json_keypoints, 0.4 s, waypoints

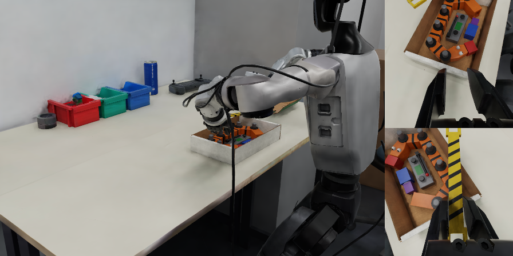R 303 -117 78, 31 60 -73, 87 -49 -4, 19. L 240 137 94, 21 -67 -71, -95 -30 1, 29. Camera -319 966 478, 58 -73 -35, -78 -62 0
{"right": {"points": [265.7, -189.4, 165.7, 285.7, -107.2, 78.4, 319.8, -126.6, 76.7]}, "left": {"points": [215.3, 218.2, 179.3, 216.4, 129.9, 94.4, 263.6, 144.6, 94.1]}}

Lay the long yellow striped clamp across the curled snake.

{"right": {"points": [268.7, -153.5, 161.9, 272.6, -69.1, 76.1, 292.3, -72.9, 75.6]}, "left": {"points": [215.3, 218.2, 179.4, 217.0, 130.1, 94.4, 263.1, 144.5, 94.1]}}
